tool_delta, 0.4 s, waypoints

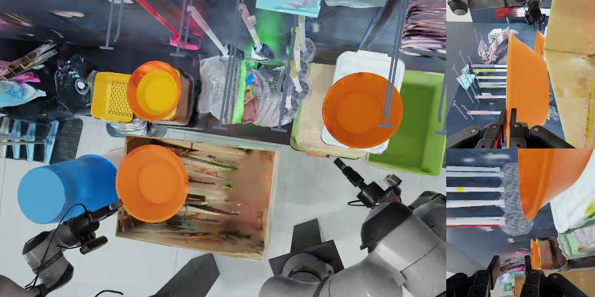R 113 1260 -47, -69 13 71, 8 99 -10, 35. L -603 1124 -186, 86 2 51, -1 100 -2, 8. Camera 1999, -21 98 0, 98 21 0

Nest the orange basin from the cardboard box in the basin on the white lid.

R365417607474449490507 L499500500500500500492
